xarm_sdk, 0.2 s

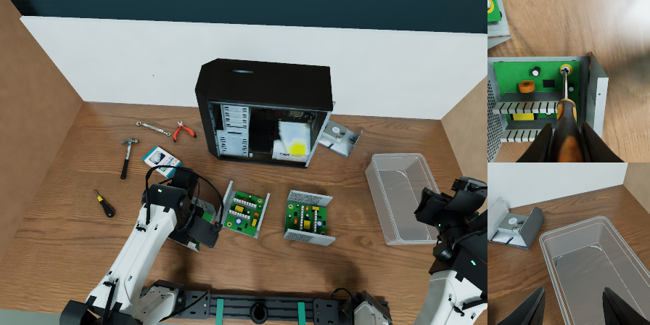R 274 -409 286, 85 -23 -47, -28 -96 -5, 39. L 189 214 139, 1 -3 -100, -94 34 -2, 19. Camera 6 48 870, 50 3 -87, 6 -100 0
right.set_servo_cartesian([273.8, -408.6, 286.0, -173.7, -61.9, -22.2])
right.set_gripper_position(355)
left.set_servo_cartesian([189.4, 214.1, 138.6, -179.0, -1.6, -109.9])
left.set_gripper_position(178)

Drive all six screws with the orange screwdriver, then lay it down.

right.set_servo_cartesian([273.8, -408.4, 286.1, -173.7, -61.9, -22.1])
right.set_gripper_position(362)
left.set_servo_cartesian([198.2, 214.3, 162.7, -176.8, -0.4, -119.7])
left.set_gripper_position(0)
